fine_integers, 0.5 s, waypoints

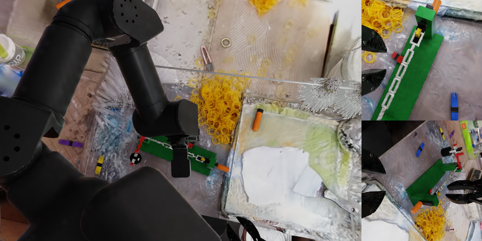R 152 -194 110, 17 80 -57, 98 -21 0, 29. L 251 89 99, 6 -9 -99, -68 72 -11, 29. Camera 144 18 1229, 12 11 -99, 67 -74 0
15175,-19377,11028,-18429,-14881,-9592,2862,25138,8914,9896,-11439,28929,-1697,2864

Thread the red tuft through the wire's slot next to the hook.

15170,-19393,11016,-18431,-14885,-9590,2972,25139,7129,5861,-3352,31535,-292,3000
